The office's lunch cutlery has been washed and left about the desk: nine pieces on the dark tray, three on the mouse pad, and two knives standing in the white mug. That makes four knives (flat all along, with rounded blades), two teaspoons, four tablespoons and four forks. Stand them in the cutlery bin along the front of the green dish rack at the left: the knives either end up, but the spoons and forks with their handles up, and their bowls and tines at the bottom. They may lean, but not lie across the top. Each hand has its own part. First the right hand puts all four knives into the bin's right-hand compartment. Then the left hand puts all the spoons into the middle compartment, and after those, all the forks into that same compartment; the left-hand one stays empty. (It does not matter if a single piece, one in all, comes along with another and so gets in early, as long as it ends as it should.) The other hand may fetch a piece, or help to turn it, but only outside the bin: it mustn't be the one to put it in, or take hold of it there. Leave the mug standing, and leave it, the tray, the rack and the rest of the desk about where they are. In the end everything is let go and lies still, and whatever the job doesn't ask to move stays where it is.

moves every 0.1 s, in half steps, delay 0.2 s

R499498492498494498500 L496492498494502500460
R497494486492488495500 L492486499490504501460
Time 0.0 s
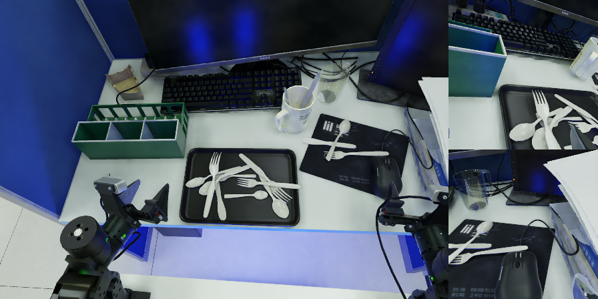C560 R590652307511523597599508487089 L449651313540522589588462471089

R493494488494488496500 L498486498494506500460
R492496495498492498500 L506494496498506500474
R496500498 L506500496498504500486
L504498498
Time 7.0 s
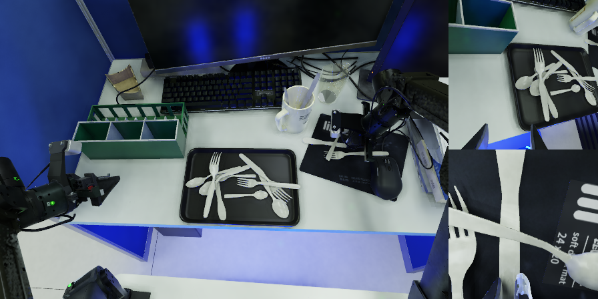C560 R574683350474596505519500598009 L435634309551563559585453477031

R502508502500502498492
R502494502497500492492
R504480500497500486492
R508464495494500472492
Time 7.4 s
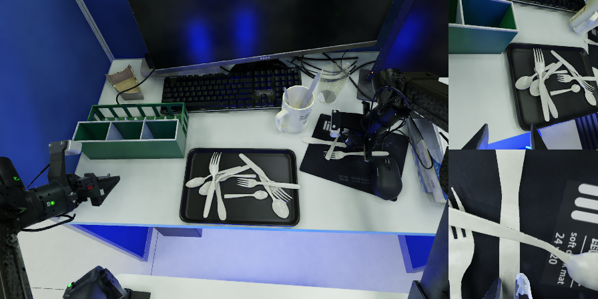C560 R574683350474596506520500598009 L435634309551563559585453477031

R513452491490502463492
R519446489489502457492
R521446485489504457492
R521450483487504459492
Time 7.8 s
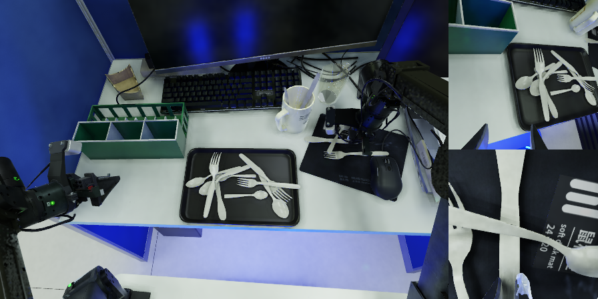C560 R575677351493600503518499598009 L435634309551563559585453477031

R523450482487504459492
R527450482487502457492
R529450482489502457492
R531452480489502457492
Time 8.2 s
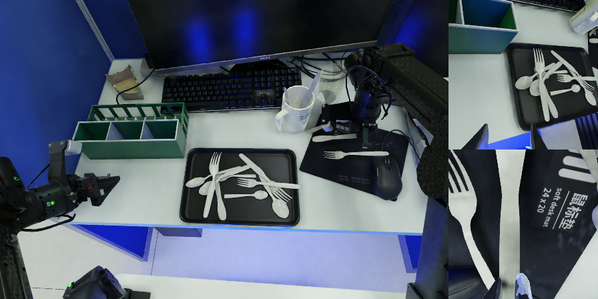C560 R579669350519598497519499598009 L435634309551563559585453477031

R533452480489504459492
R534450472490502467492
R534448462492502474492
R533444450495502484492
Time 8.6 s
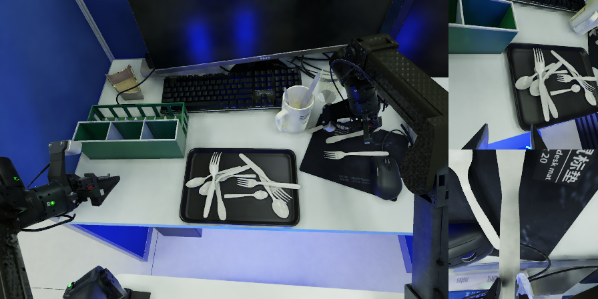C560 R583662349544589492519500598009 L435634309551563559585453477031

R530436442497500492492
R521452459
R513472479
R507488491
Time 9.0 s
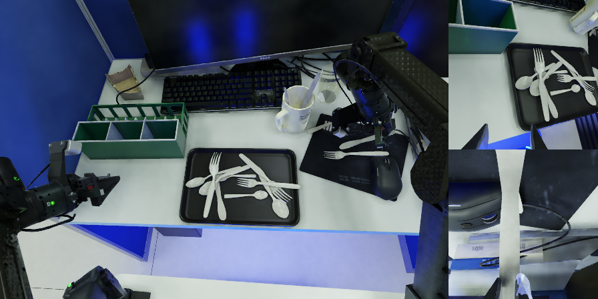C560 R588654341551585490519500598009 L435634309551563559585453477031

R504486494
R504486494
R504486494
R504488494
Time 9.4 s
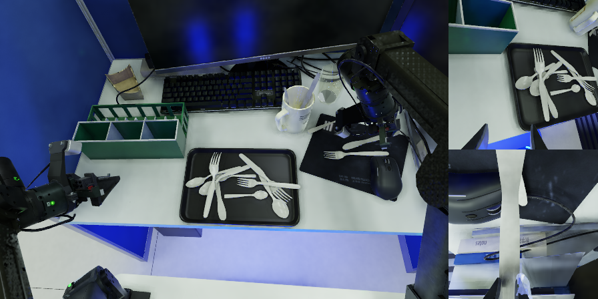C560 R589653340552585489520500598009 L435634309551563559585453477031

R504490496
R502494498
hold
hold
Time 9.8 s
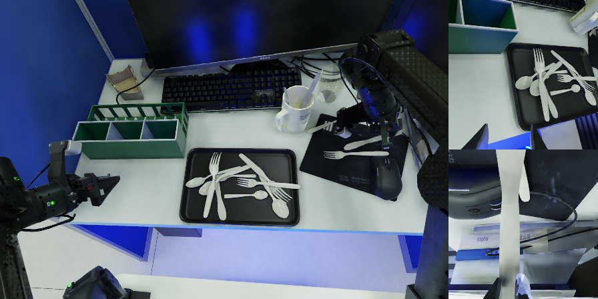C560 R589652339552585489519501598009 L435634309551563559585453477031

hold
R488496503502496500492
R478492503504490500492
R454484507508480497492
R439480512512472495492
R429480513514466495492
R427480513514466495492
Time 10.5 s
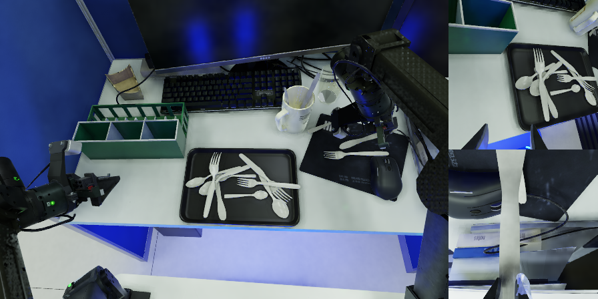C560 R584650340554584496511497599009 L435634309551563559585453477031

R429480515514468495492
R429482515514468495492
R429484515514468493492
R427482517514466493492
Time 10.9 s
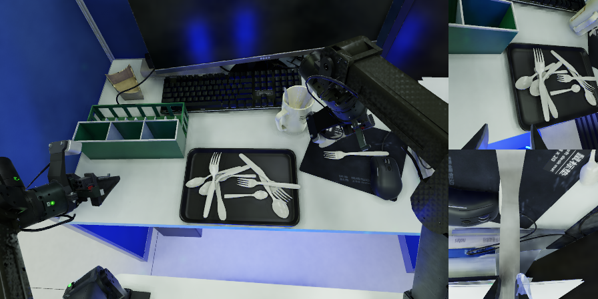C560 R570645342555582515489489599009 L435634309551563559585453477031

R427482517514466495492
R427480515514468495492
R427480515516468495492
R425480517516466495492
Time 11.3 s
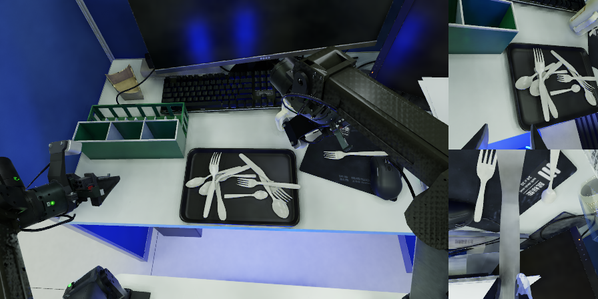C560 R556642344552579533467483593009 L435634309551563559585453477031

R425480517516466495492
R425480517516466495492
R423480517516468495492
R423480517516468495492
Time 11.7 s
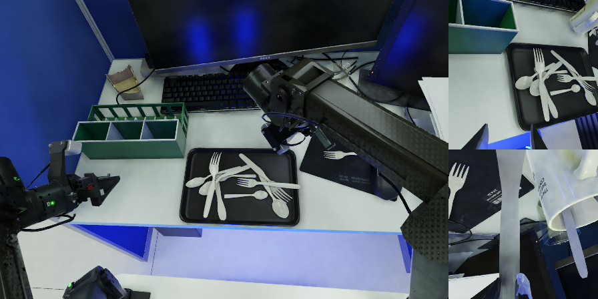C560 R542638347545574550447477582009 L435634309551563559585453477031

R423478517516466495492
R421480517516466495492
R421480517516466495492
R421478517518468495492
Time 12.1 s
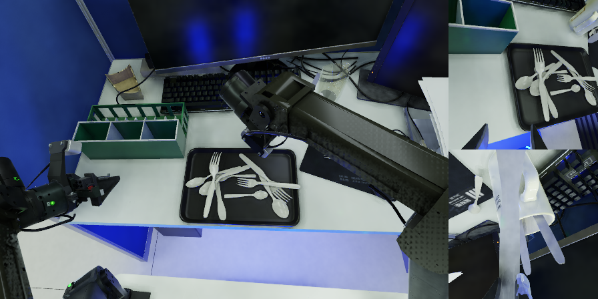C560 R528635349535568564430473567009 L435634309551563559585453477031

R421480517518468495492
R419480517516466495492
R419482517516466495492
R417484516516466495492
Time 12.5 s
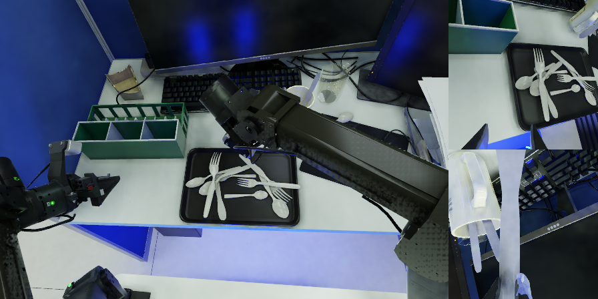C560 R514631351522561576417471548009 L435634309551563559585453477031

R415486516514466497492
R411488514514464497492
R411484514514464497492
R409480514516464499492
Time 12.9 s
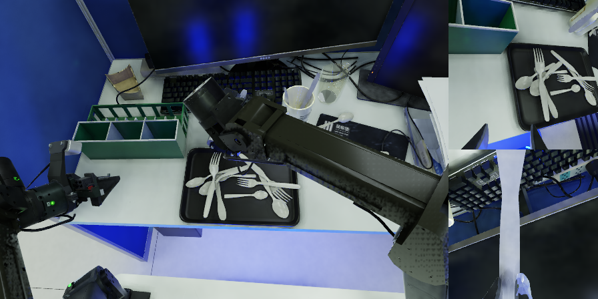C560 R500628353508554584408472527009 L435634309551563559585453477031

R409478514516462499492
R411478514516462499492
R411478514516464499492
R409478512516464499492
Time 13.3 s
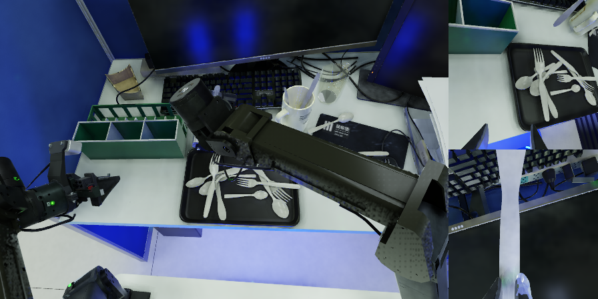C560 R486626355491547588403474504009 L435634309551563559585453477031

R408480510516462499492
R408478510516462499492
R414478510516464499492
R418480509514466499492
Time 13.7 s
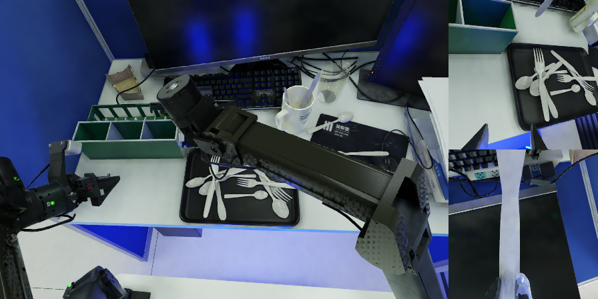C560 R471623358473541587404478481009 L435634309551563559585453477031

R426484507512470501492
R436486506512474501492
R452498503510480501492
R464510502508484503492
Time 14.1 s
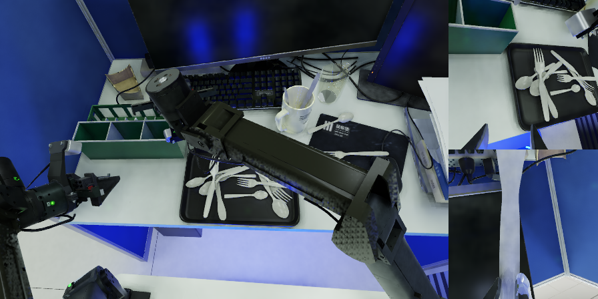C560 R459621360459537583409482463009 L435634309551563559585453477031

R478526501504490506492
R486538503504494506492
R494550502502496506492
R496550502505496508492
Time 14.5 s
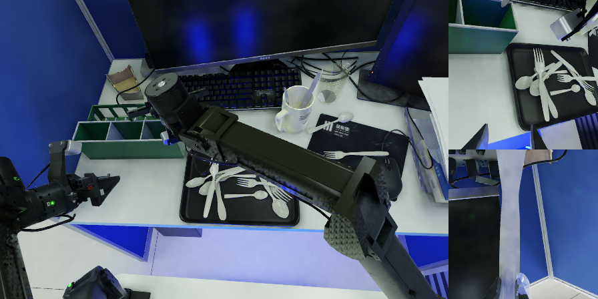C560 R455626360453536581412485456009 L435634309551563559585453477031

R496548502505496508492
R496538502507498510492
R492518503507498510492
R492518503505496508492
